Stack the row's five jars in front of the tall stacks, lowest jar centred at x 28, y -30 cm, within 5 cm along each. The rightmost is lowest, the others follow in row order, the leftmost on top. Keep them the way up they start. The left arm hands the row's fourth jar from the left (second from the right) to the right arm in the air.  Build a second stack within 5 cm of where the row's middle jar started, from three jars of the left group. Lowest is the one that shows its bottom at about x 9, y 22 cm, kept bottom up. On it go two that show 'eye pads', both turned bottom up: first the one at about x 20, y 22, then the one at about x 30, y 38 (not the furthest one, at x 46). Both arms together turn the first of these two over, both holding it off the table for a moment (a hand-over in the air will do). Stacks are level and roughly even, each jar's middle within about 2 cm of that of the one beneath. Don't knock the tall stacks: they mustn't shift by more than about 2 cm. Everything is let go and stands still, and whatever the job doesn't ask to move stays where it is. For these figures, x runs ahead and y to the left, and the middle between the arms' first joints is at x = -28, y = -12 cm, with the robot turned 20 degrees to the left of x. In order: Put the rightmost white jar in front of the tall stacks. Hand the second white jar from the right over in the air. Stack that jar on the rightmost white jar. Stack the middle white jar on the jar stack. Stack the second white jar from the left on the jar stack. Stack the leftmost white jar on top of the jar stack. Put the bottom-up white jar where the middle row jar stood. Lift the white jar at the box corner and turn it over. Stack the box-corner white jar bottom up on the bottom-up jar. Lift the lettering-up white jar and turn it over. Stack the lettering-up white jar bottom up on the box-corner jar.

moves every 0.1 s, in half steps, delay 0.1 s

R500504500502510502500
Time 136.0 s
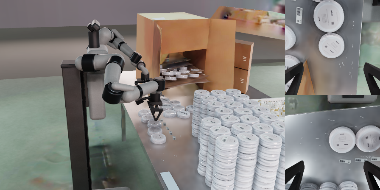C520 R515677647498600499487501599089e464617581 L502675737500600499401500487089e443587785

R506508499502518502500
R505518497505534505500
R506522497509548507500e492456487
R503528494509554509500e496444485
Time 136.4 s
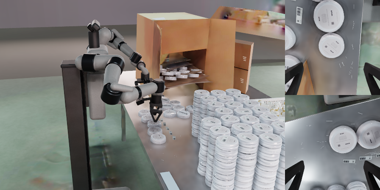C520 R515680648494600503505497600089e463617580 L502675737500600499401500487089e443587785

R508526489507554509500
R511524491507556507500
R503530496509556509500
R503530496509556511500
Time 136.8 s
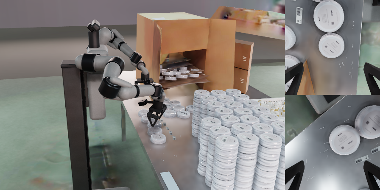C520 R516686647490599512545493589089e461609578 L502675737500600499401500487089e443587785

R507528495509556509500
R506528497509556509500e500482500
R501530496509556511500
R510524497509556507500
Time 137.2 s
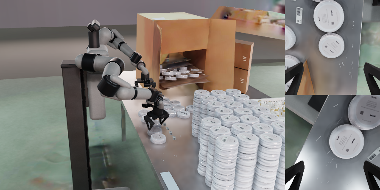C520 R515692647488596524577494563089e460607578 L502675737500600499401500487089e443587785

R526520489508558503500
R511528493509556509500
R505534493509556511500
R513534492507550507500
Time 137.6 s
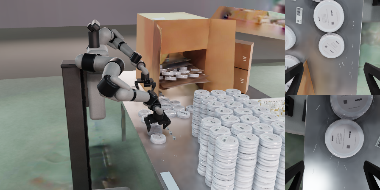C520 R517697646493594533596497527089e460608578 L502675737500600499401500487089e443587785

R519534493507540505500
R524538487506526503500
R526540485502514500500e505530511
R519522493e507514507
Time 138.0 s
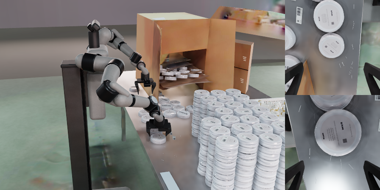C520 R519705644497593537600503503089e459614578 L502675737500600499401500487089e443587785

R522498499
R528482502501498492500
R516490502
R512494502
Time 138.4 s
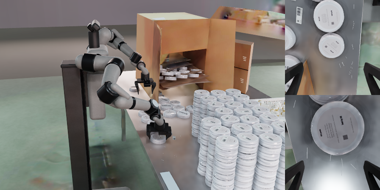C520 R520708643496593538600504501089e460616579 L502675737500600499401500487089e443587785

R512494502
R510494499
R508496499
R504500499
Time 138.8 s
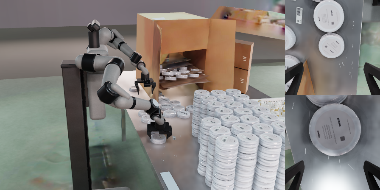C520 R521707643497592538600502501089e460616579 L502675737500600499401500487089e443587785

hold
hold
R499512504
R499524508
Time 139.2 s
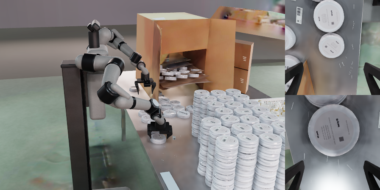C520 R522707643498593538600501501089e460617580 L502675737500600499401500487089e443587785

R496538518
R491546523
R486540530
R488526529
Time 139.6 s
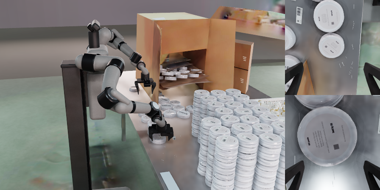C520 R523713647500593538600499502089e459624582 L502675737500600499401500487089e443587785

R492512525
R493508521
R494504511
R497502504e506494501
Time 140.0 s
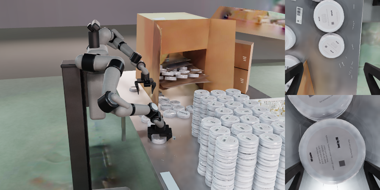C520 R522715651499592538600500502089e459629584 L502675737500600499401500487089e443587785

R496502497
R499502496
hold
R496502499
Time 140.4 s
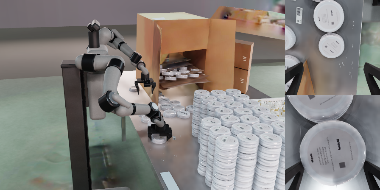C520 R522715652499592538600501502089e460628584 L502675737500600499401500487089e443587785

R494502499
R496502499
hold
hold
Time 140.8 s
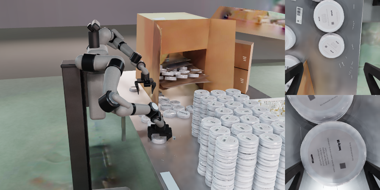C520 R522715652498592539600501502089e460628584 L502675737500600499401500487089e443587785

hold
hold
R500500500498500500460
R500500498498500500460
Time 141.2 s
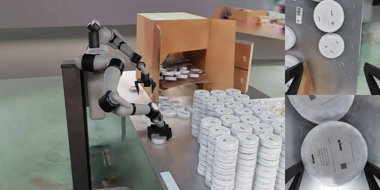C520 R522715652498592538600501502087e460628584 L502675737500600499401500487089e443587785

R500500498500500498460
R500500500500500498460
R502500498500500500460
R500492498
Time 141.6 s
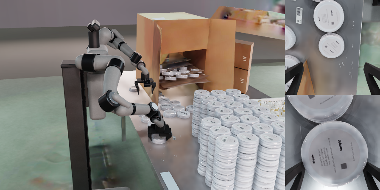C520 R522715652499593538600501501085e460628584 L502675737500600499401500487089e443587785

R500484498
R501464490
R504444488
R515440478498506498490 L506510485492500499500e511492493
